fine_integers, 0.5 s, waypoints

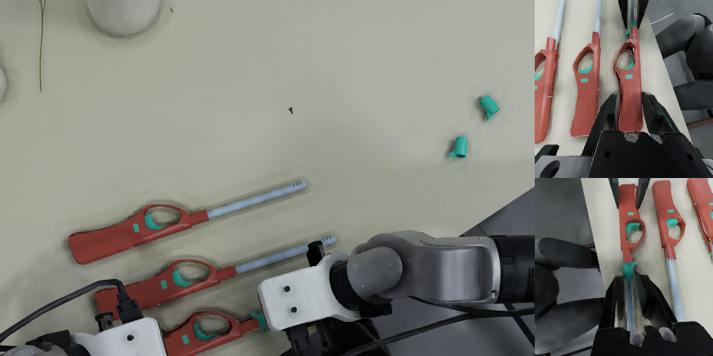R 184 -38 14, 16 68 -71, 96 -26 -3, 14. L 217 78 18, -17 -61 -77, -97 26 1, 29. Camera 157 -11 827, 19 -12 -97, -54 -84 0
18364,-3805,1370,-20234,-15237,-7982,1350,21730,7813,1821,15459,-20099,5402,2912

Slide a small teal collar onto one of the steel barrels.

18401,-3836,1383,-20241,-15240,-7996,1062,22168,8124,2328,15489,-20099,5560,1702
